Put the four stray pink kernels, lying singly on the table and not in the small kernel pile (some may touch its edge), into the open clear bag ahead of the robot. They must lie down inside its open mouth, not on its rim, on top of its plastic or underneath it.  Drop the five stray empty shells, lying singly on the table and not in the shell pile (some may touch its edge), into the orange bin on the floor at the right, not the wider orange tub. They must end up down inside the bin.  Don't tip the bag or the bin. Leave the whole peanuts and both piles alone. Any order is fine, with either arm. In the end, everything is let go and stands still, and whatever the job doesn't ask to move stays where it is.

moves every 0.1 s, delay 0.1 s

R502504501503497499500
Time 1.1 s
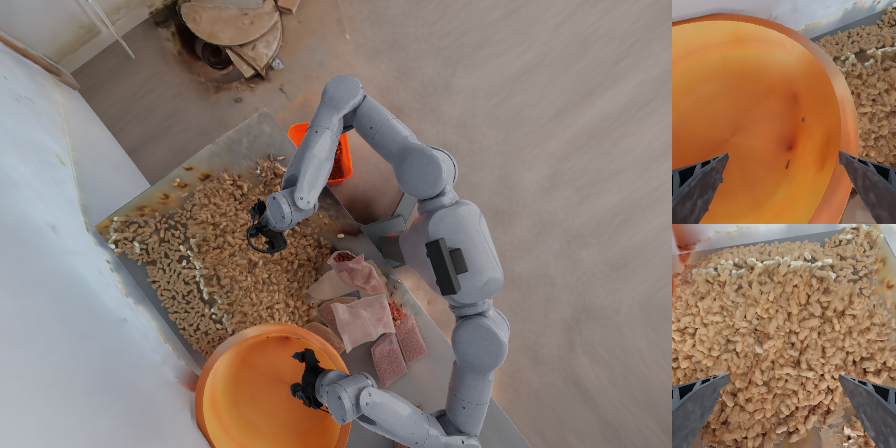C587 R444744253451584475456501590082e504715338 L471740160443581488482501598083e570713128

R504507502505493499500
R506513503508488498493
R508518505511485498493e499485504
R507518505511486497492e498461508
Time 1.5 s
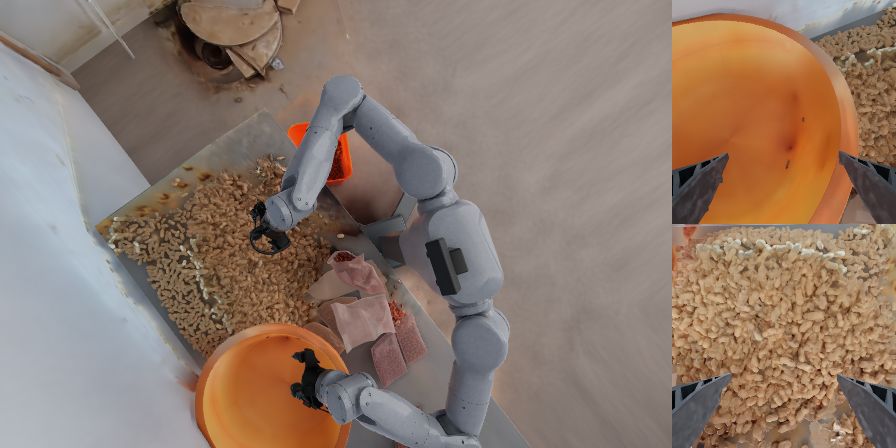C587 R446749253457587476444495582078e504713338 L471740160443581488482501598083e570713128

R504511507510488499495
R500505509509488501494
R501505508508488500500
R501507508509486500493
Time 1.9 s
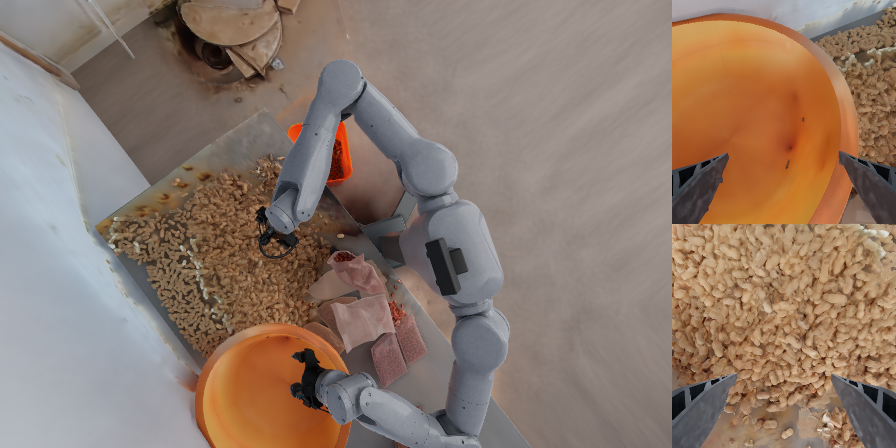C587 R451758255467592480426487567069e502695340 L471740160443581488482501598083e570713128

R502509507509484500495
R504512507510481499491
R507518507511478497493e494471484
R510522507512475496488
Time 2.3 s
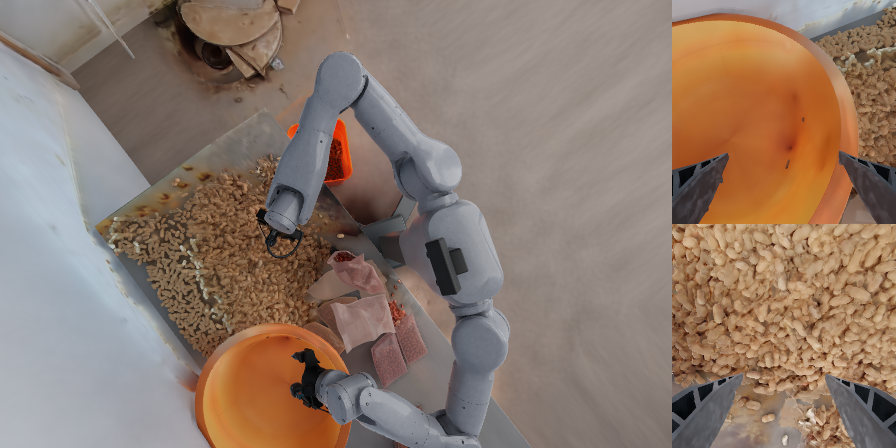C587 R453763257473595484412483545060e501682337 L471740160443581488482501598083e570713128

R512525507512473496491
R515530507511470495487
R516532508511468494491e487475468
R515533509510467494486e486477464
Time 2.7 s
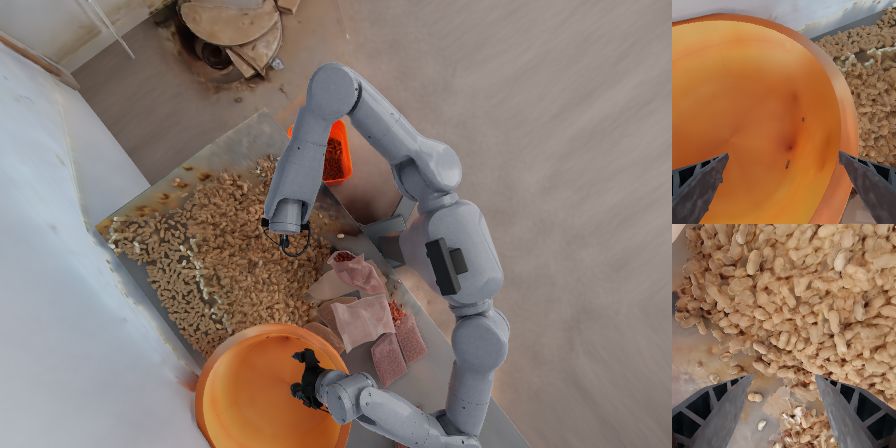C587 R460777260488599490401487496043e497675327 L471740160443581488482501598083e570713128

R514532510510466495490
R514530510508469495488
R515530509507471494492
R510522506505480495493
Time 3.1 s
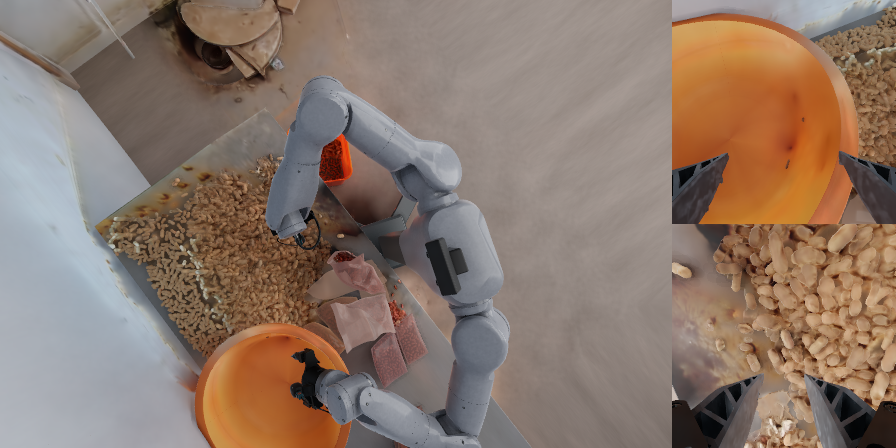C587 R465787263496600497411495455029e493671317 L471740160443581488482501598083e570713128

R507514504503488497500
R503506502501495499500
R502503501
hold
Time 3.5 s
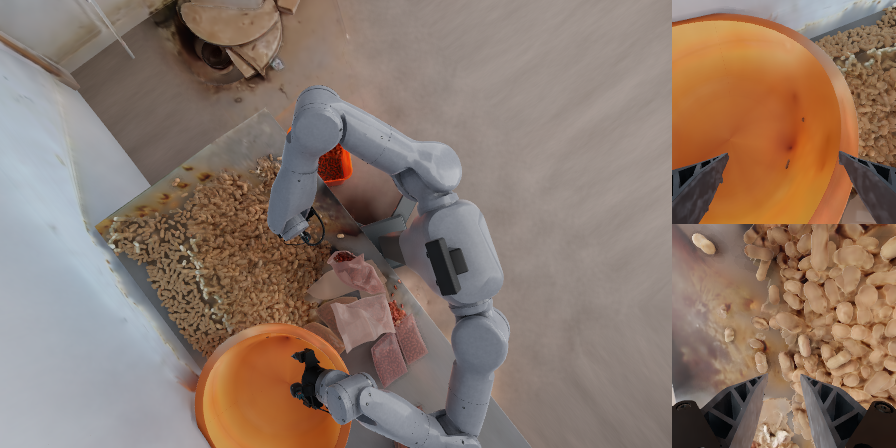C587 R467792264500600500419500442024e490672313 L471740160443581488482501598083e570713128

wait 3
R504504502
R508508504
R520519510500498500500
R529527515500497500500
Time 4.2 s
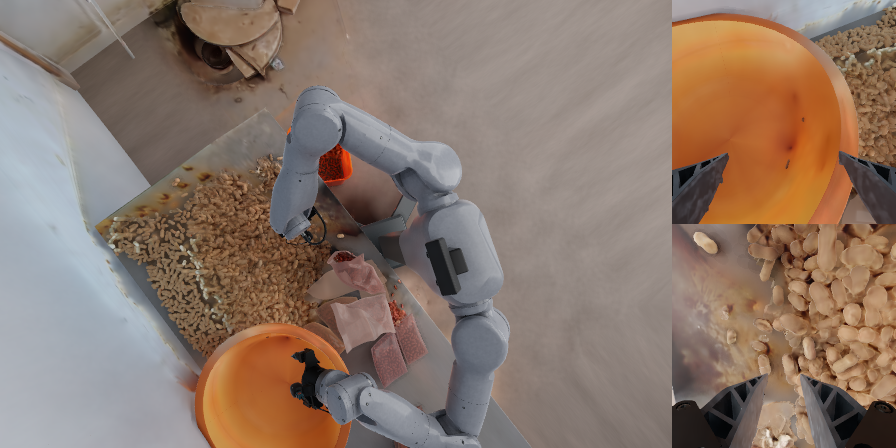C587 R469795265499600499419499441024e490673313 L471740160443581488482501598083e570713128

R535531518501498498500
R535531517501498498500
R526522512
R519515509
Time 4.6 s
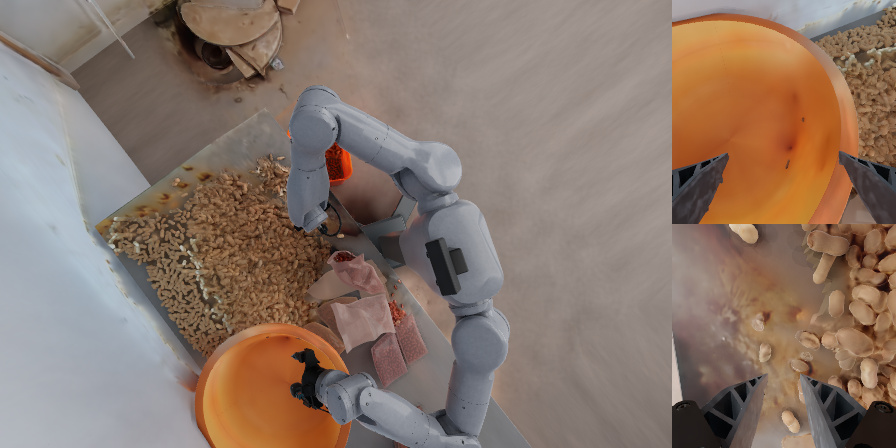C587 R481806271499600500421500438024e489678315 L471740160443581488482501598083e570713128

R507507504
R504502502
hold
hold
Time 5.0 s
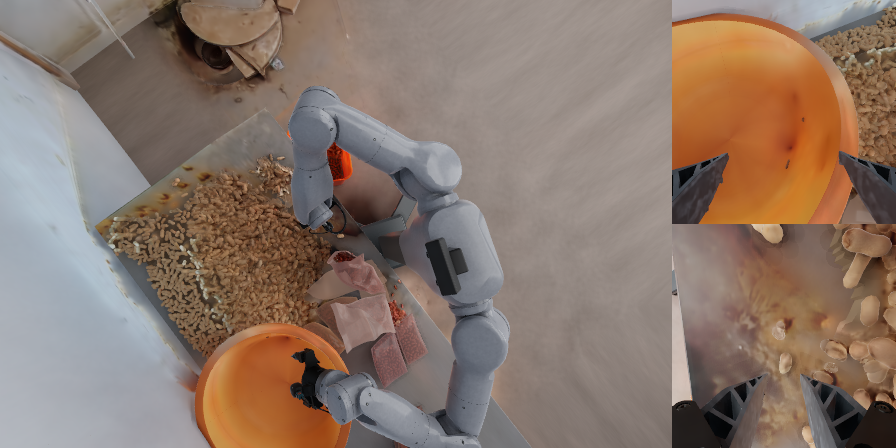C587 R484809272500600500422500438024e489680316 L471740160443581488482501598083e570713128

R501502499500503500500
R501504499500506500500
R501507499500506500500
R499509499500505501500
R500509499500504500500
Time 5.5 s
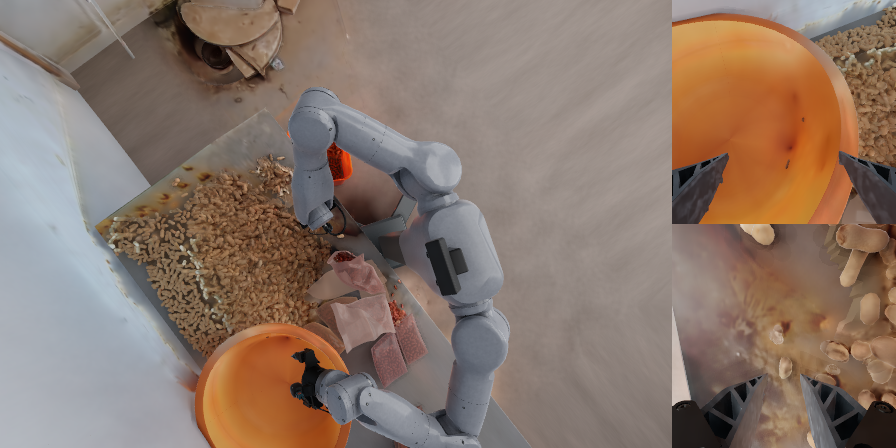C587 R484811272500600500418500443024e488682316 L471740160443581488482501598083e570713128

R501509500
R500507500
R500505500
R499502500500500500476
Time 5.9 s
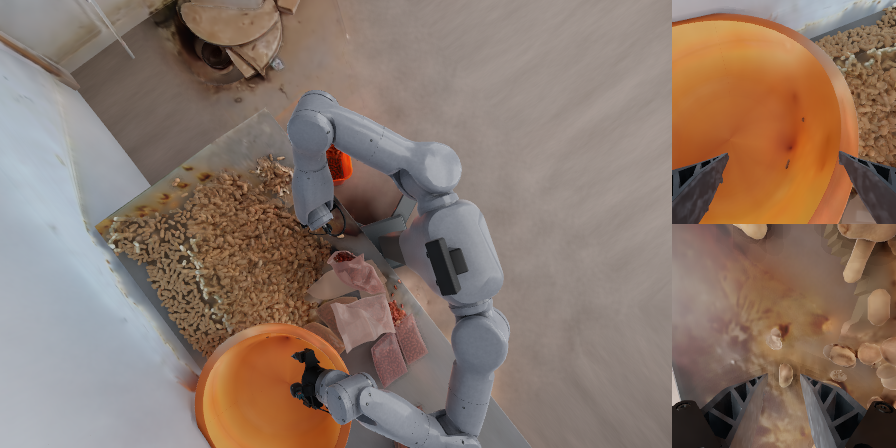C587 R484814272500600500416501446024e487685316 L471740160443581488482501598083e570713128

R499500500499500500476
R500500499499500500489
R499500500500500501492
R499500500500500501492
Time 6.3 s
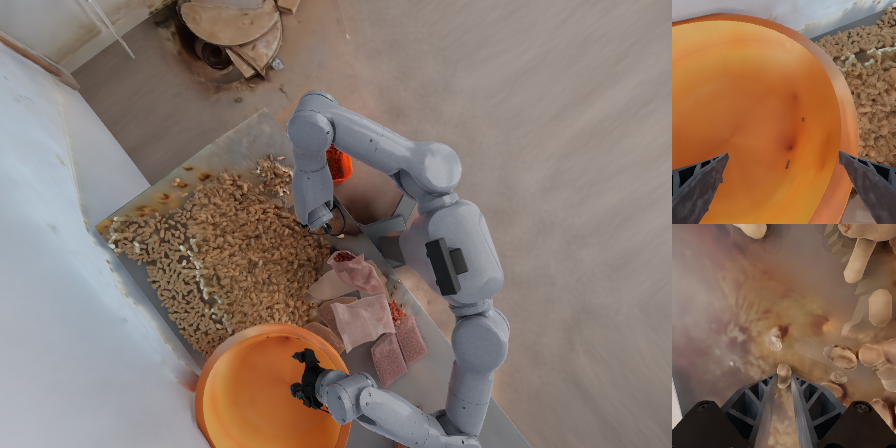C587 R484814272500600500416500446009e487685316 L471740160443581488482501598083e570713128

R500500500500500500492
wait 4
R500492501
R500485502
R499473515501498500492
